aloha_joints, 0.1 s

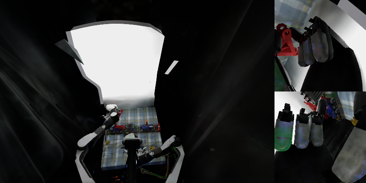R joints -26 -94 35 -103 -90 14, 340 16 103, 18 34 -92, -94 -22 -27, 55, tips 52 118 67, 60 39 74, 27 85 -6, 44 78 -15, 57 75 -29. L joints 14 -90 98 66 49 -9, 604 182 72, 11 -33 -94, 95 33 0, 14, tips 38 -92 70, 42 -55 75, 19 -77 4, 34 -75 -9, 48 -74 -22. Camera -47 -45 1183, 64 0 -77, -3 -100 -3
[0.239, -1.578, 1.711, 1.144, 0.860, -0.161, 0.15, 0.038, -0.092, 0.070, 0.042, -0.055, 0.075, 0.019, -0.077, 0.004, 0.034, -0.075, -0.009, 0.048, -0.074, -0.022, -0.449, -1.636, 0.607, -1.804, -1.574, 0.247, 0.58, 0.052, 0.118, 0.067, 0.060, 0.039, 0.074, 0.027, 0.085, -0.006, 0.044, 0.078, -0.015, 0.057, 0.075, -0.029]

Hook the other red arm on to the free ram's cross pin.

[0.239, -1.578, 1.711, 1.144, 0.860, -0.161, 0.02, 0.038, -0.092, 0.070, 0.042, -0.055, 0.075, 0.019, -0.077, 0.004, 0.034, -0.075, -0.009, 0.048, -0.074, -0.022, -0.369, -1.547, 0.540, -1.739, -1.504, 0.203, 0.65, 0.052, 0.117, 0.067, 0.060, 0.039, 0.074, 0.027, 0.085, -0.006, 0.044, 0.078, -0.015, 0.057, 0.075, -0.029]
